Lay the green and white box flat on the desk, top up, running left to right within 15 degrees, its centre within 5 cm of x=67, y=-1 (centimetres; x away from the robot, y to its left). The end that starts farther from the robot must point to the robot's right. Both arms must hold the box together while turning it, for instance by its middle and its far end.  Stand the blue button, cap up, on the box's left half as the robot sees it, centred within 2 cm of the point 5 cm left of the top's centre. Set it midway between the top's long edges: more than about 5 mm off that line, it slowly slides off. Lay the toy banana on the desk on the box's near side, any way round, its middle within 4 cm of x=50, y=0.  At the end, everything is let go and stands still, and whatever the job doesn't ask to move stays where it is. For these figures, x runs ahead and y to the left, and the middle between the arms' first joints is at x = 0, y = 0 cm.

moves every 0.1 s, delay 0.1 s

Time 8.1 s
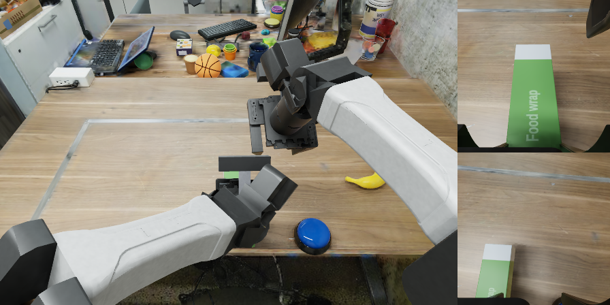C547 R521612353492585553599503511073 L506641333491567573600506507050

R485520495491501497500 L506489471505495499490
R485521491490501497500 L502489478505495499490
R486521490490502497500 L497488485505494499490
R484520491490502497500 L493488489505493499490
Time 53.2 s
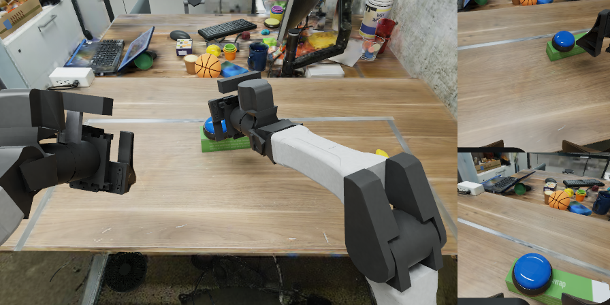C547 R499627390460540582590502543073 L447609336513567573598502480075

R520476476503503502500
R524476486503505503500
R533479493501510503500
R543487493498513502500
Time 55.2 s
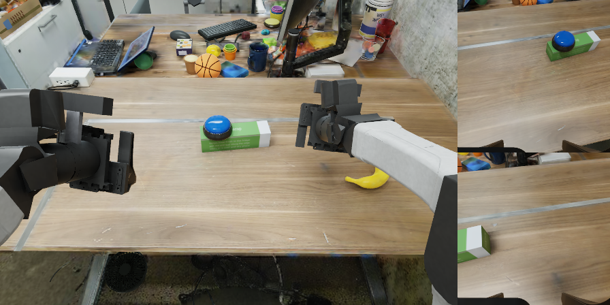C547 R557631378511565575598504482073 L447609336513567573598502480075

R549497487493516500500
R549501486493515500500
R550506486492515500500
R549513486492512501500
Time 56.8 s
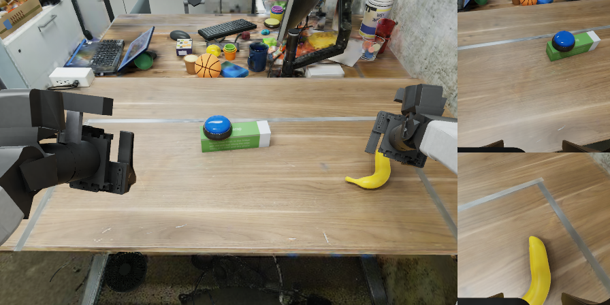C547 R599637373528572563591502458073 L447609336513567573598502480075

R511512494
R511512494
R510512494
R507511495
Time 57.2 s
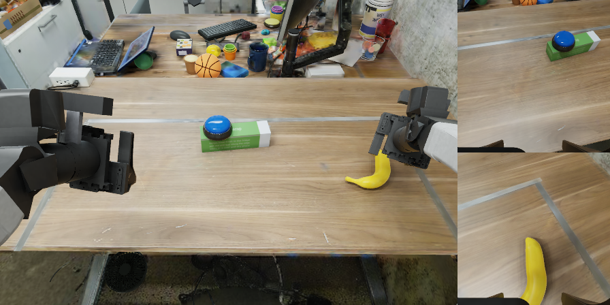C547 R601638373528572564591502458073 L447609336513567573598502480075

R505510494
R503509494
R503509494
R503509494
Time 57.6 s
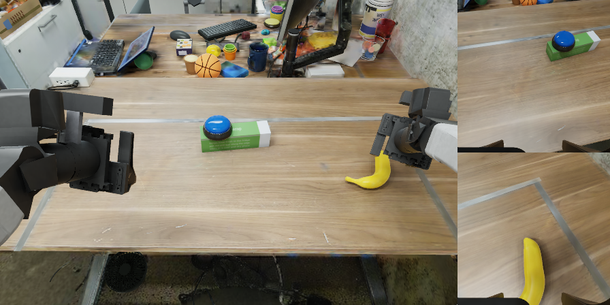C547 R602639373527572564591502459073 L447609336513567573598502480075

R503508494
R503506495
R502504497
R502503497
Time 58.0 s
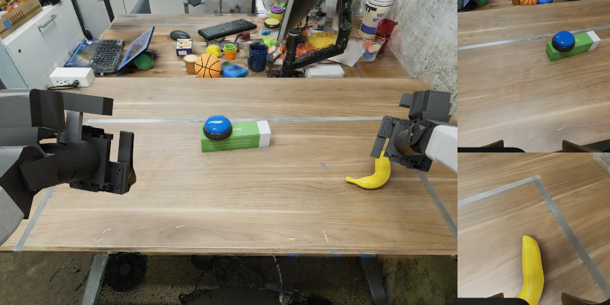C547 R602640372527573563591502459073 L447609336513567573598502480075

R502503497
R502503497
R502503497
R502503497
R502503497
R501502498
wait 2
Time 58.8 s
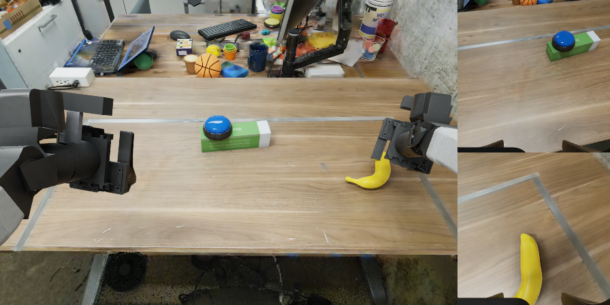C547 R603641371527573562591502459073 L447609336513567573598502480075

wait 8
R501504504
R503509509
R506521514
R508532519
R508537518
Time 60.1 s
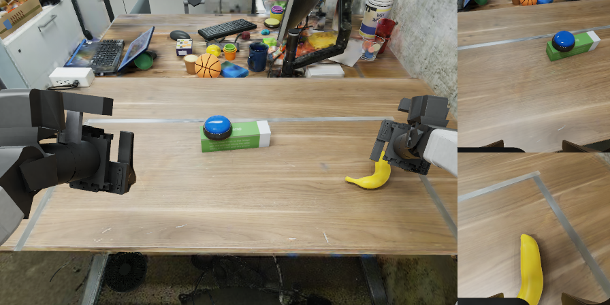C547 R603647373527574562591502459073 L447609336513567573598502480075

R508535517
R507524516503500499500
R507518514504500498500
R505511509503500499500
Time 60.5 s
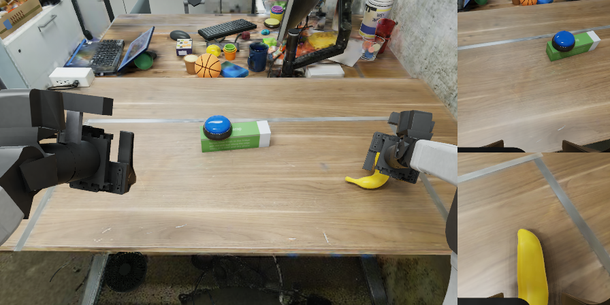C547 R604658376526574561591501459073 L447609336513567573598502480075

R504506506
R503504503501501500495
R503504502500501500495
R502505500499501500490
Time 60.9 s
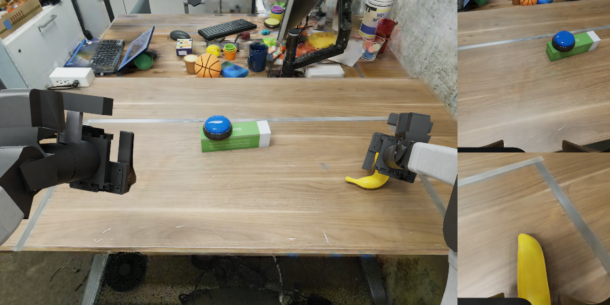C547 R605658378527573563591502459065 L447609336513567573598502480075

R502505500499501500490
R502505500499501500495
R502505500499501500490
R502505500499501500490
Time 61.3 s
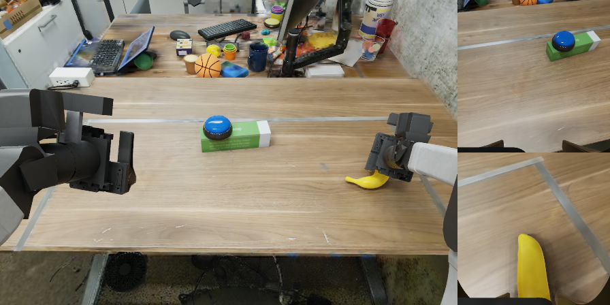C547 R605658378527573563591502459051 L447609336513567573598502480075

R502505500499501500490
R502505500499500500490
R501503501500500500490
R501502500500500500490
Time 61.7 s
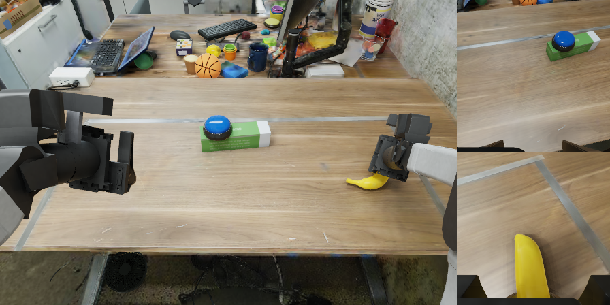C547 R605659378527573563591502459036 L447609336513567573598502480075

R501502500499500500490
R501502500499500500495
R501502500499500500490
R501502500499500500495
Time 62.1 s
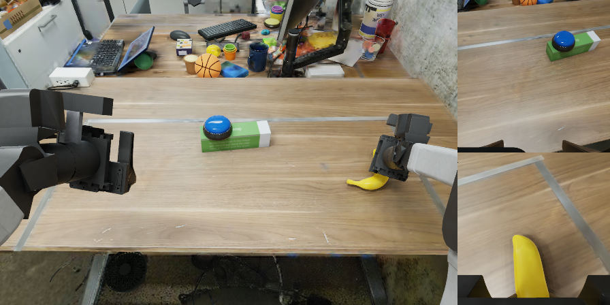C547 R605659378527573563591502459034 L447609336513567573598502480075

R501502500499500500495
R496493499499500500495
R492485498499500500505
R483469498
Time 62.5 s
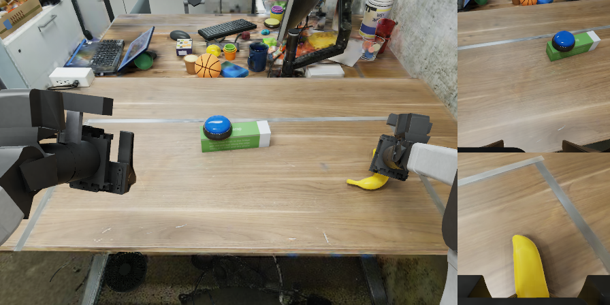C547 R605659378527573563591502459034 L447609336513567573598502480075

R476453497
R459442497
R444433498504501500500
R457441500506501500500
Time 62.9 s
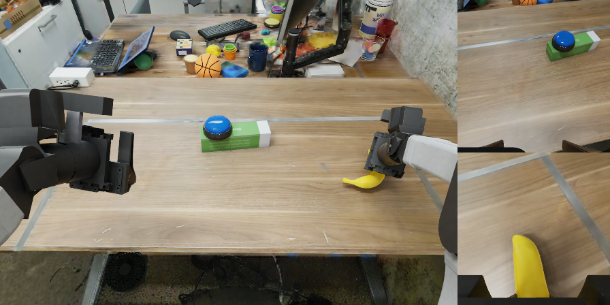C547 R596653377526576559592500461034 L447609336513567573598502480075

R461456499506502500500
R465473497504504500500
R465482493502505499500
R471483493502505499500
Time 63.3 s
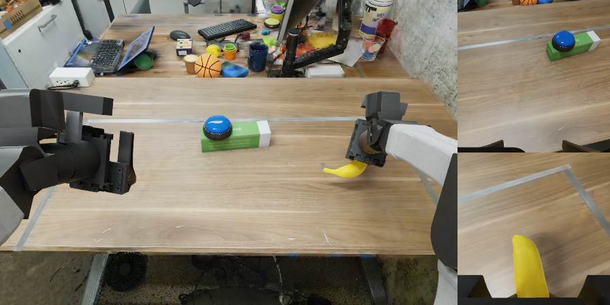C547 R583646378526575561592500461034 L447609336513567573598502480075

R464483494503503500500
R463483493503503500500
R460483492503504500500
R469483492503504500500
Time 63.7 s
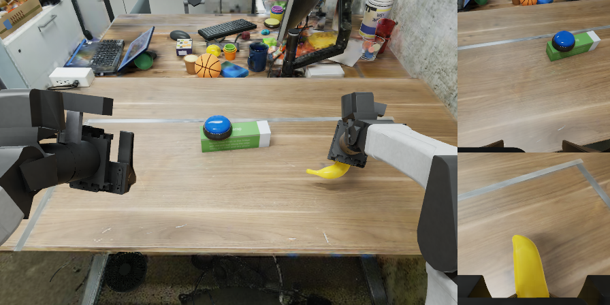C547 R571647377526575561592499461034 L447609336513567573598502480075

R467483493504503500500
R466483494504504500500
R461484494504504500500
R469484494504504501500
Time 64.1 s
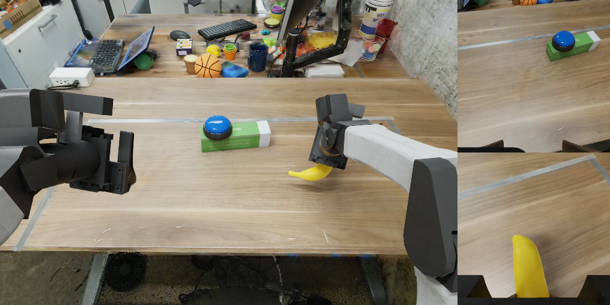C547 R559647375526575561592499461034 L447609336513567573598502480075

R466484496504503501500
R465484498504504501500
R460485500504504500500
R469488500504504500500
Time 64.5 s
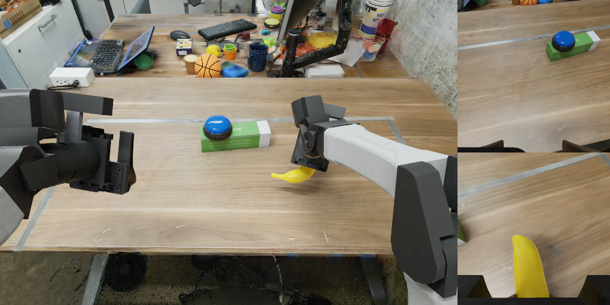C547 R548645375526574562592500461034 L447609336513567573598502480075

R466495497502503500500
R466498494500504500500
R460497496501504500500
R470495497502504500500
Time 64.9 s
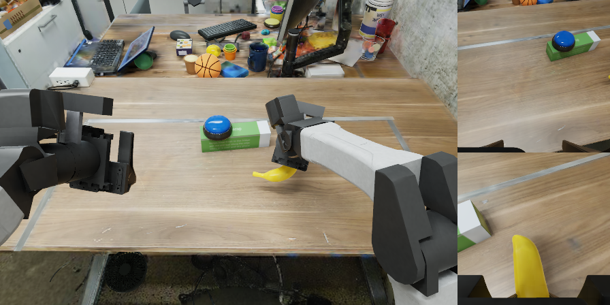C547 R536646375526574562592500461034 L447609336513567573598502480075

R467496495502503500500
R466497495501503500500
R461499497502504500500
R470498496501504500500
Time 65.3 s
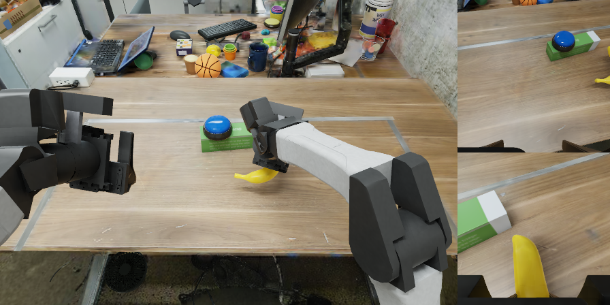C547 R524647374526573563592500461034 L447609336513567573598502480075

R472506494501503500500
R478511494501503500500
R479513497502503500500
R482512498502503500500
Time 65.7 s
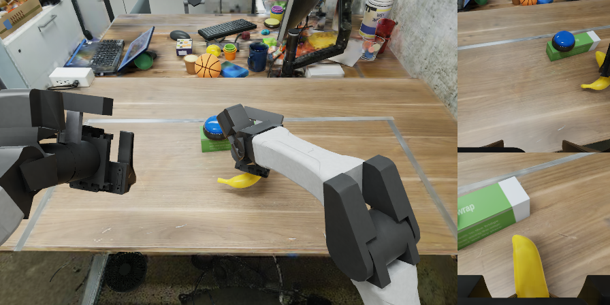C547 R515652372527574561592499461034 L447609336513567573598502480075

R483506500503503500500
R484501501503502501500
R486498502504502501500
R489498501503502501500
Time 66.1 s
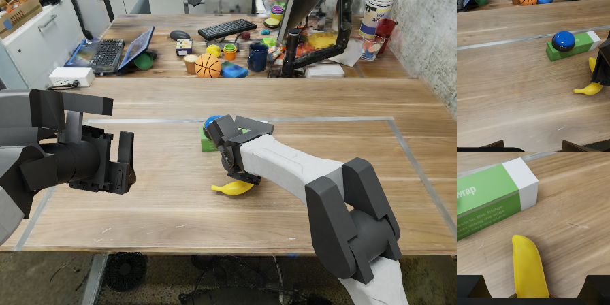C547 R511657372527574561592499460034 L447609336513567573598502480075

R491499501503502501500
R491499501503502501500
R491499501503502501500
R489498502504501501500
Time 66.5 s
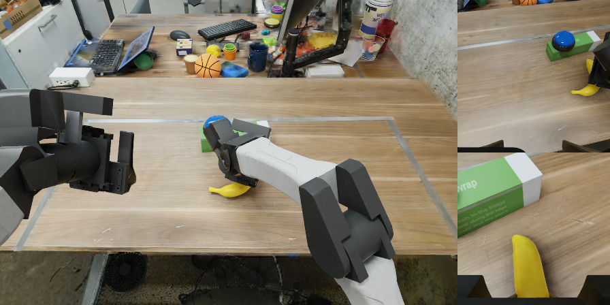C547 R510659372528574561591499460034 L447609336513567573598502480075

R490497501503501501500
R491497501503501501500
R492497501
R493496500
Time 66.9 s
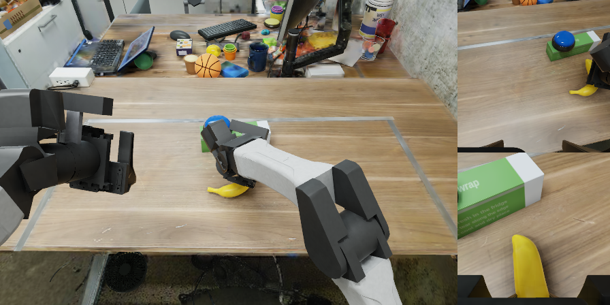C547 R509659372529574561591499459034 L447609336513567573598502480075

R493496500
R493496500
R493496500
R493496500
R493496500
R494496500
R495497501
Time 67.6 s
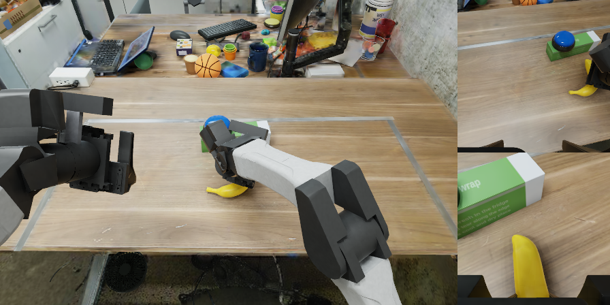C547 R509659372528573562591499459034 L447609336513567573598502480075

R496497501
R496497501
R496496501
R496496501
R496497501
R496497501
R496496501
R496497501
R496496501
R496496501
R496497501
R496497501
R496496501
R496496501
R496497501
R496496501502500501530
R496497501502500501530
R496497501502500501520
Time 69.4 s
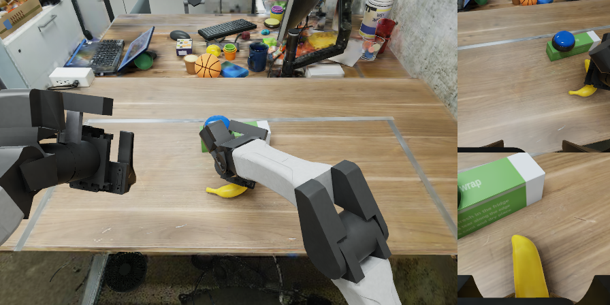C547 R509659372528573562591499459064 L447609336513567573598502480074

R496497501
R496497501
R496497500
R496497500
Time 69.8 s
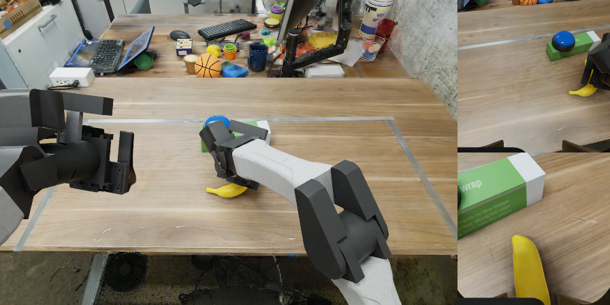C547 R508659372528573562591499459063 L447609336513567573598502480074

R496497501
R496487502503500502511
R495477503505500503511
R494459505508500505506
R492442507511500507500
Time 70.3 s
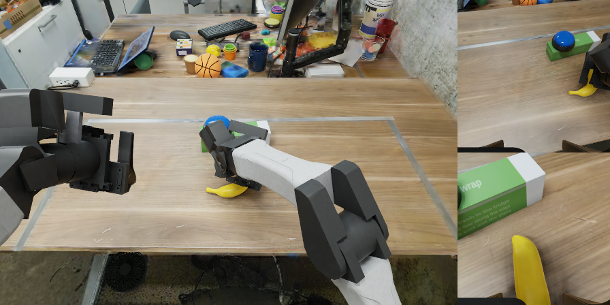C547 R508659372528573562591499459075 L447609336513567573598502480074

R496441504511499507500
R499444501510497506500
R507453494508495504500
R514464489505492502500
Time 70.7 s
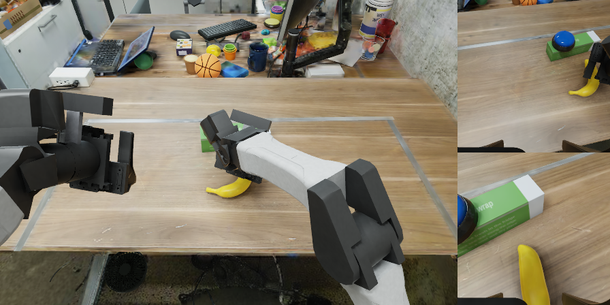C547 R508648372525570567591506460074 L447609336513567573598502480074

R520469484503489501500
R523466484504487501500
R526460485505486502500
R526455486507484503500
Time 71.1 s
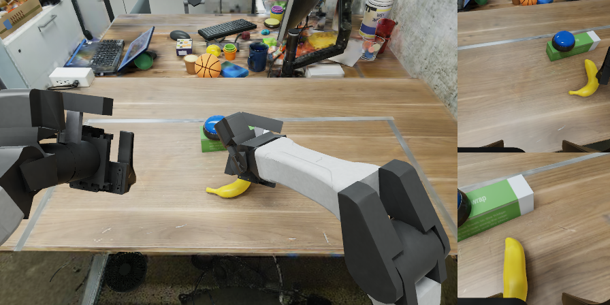C547 R517646364520571567595502469074 L447609336513567573598502480074

R525454485507483503500
R525457483506482502500
R515466489506486501500
R515470487505485501500
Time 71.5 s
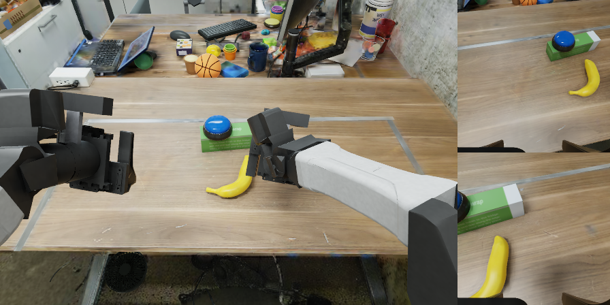C547 R527636359510570571598504482074 L447609336513567573598502480074

R518472484504484500500
R516476483503486500500
R522470483504486500500
R523468481505485500500
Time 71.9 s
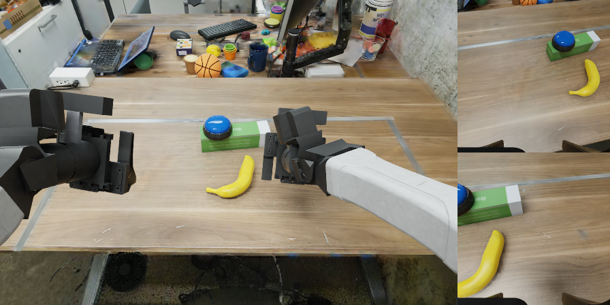C547 R533632355503569572600504493074 L447609336513567573598502480074

R520473479504485500500
R521473479503485500500
R518476480503485499500
R518481478501486499500
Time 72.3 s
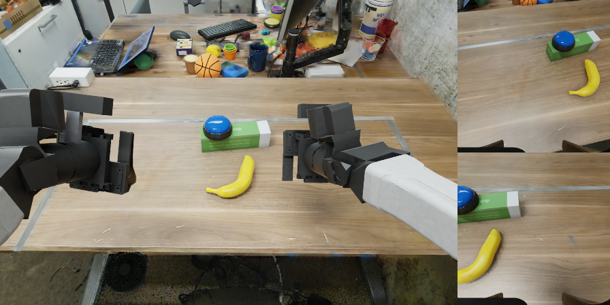C547 R542625351495567574600504504074 L447609336513567573598502480074

R516485477500487498500
R511489480500489499500
R508491481500491499500
R507493482499492499500
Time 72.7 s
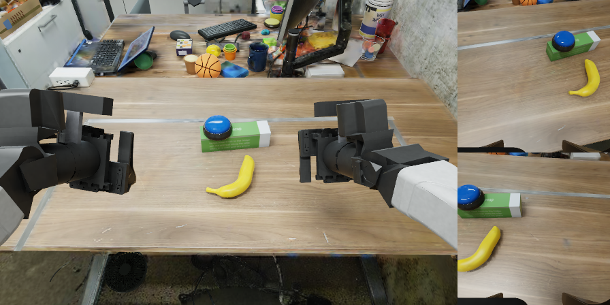C547 R547621347489566574599503513074 L447609336513567573598502480074

R507492483499493499500
R507492484500494499500
R507491484501494500500
R506490484501494500500
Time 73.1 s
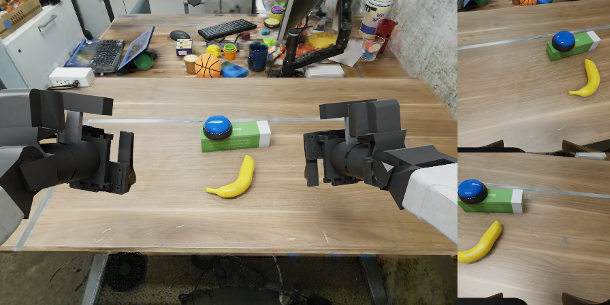C547 R549620345486567573598502517074 L447609336513567573598502480074

R507491485501495500500
R504493487500496500500
R502495488500497500500
R501496489
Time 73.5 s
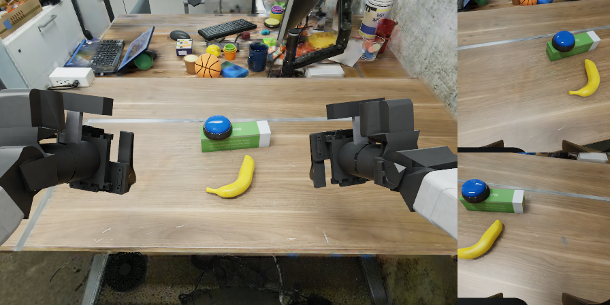C547 R551619344484567572598502520074 L447609336513567573598502480074

R501495490
R501495490
R501495491
R501494491
R501494491
R501495491
R501494491
R501494491
R501494491
R501494491
R501494491
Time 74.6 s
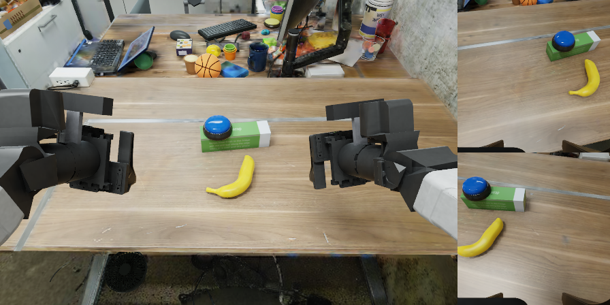C547 R550619343484568572598502520074 L447609336513567573598502480074

R501495493
R501498495
R501502497
R501504498
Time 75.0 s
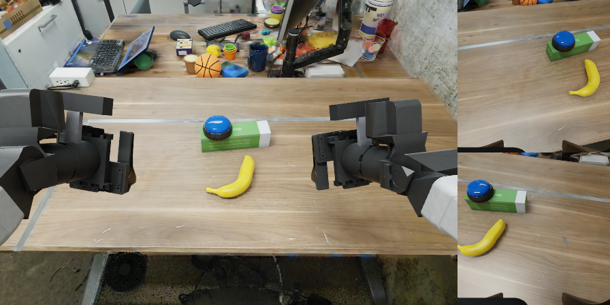C547 R551617342483566573598502521074 L447609336513567573598502480074

R501503499
hold
hold
hold
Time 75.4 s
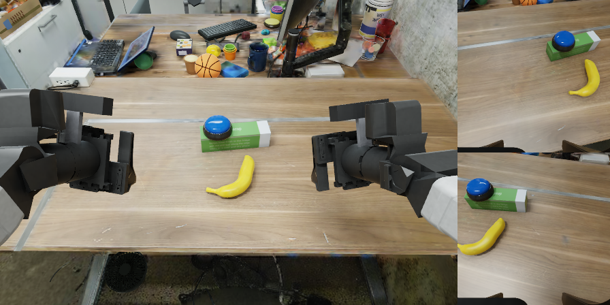C547 R551618341483567573598502521074 L447609336513567573598502480074

hold
hold
hold
hold
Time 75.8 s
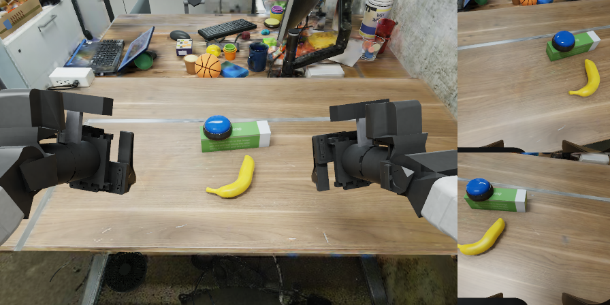C547 R551618341483567573598502521074 L447609336513567573598502480074

hold
hold
hold
hold
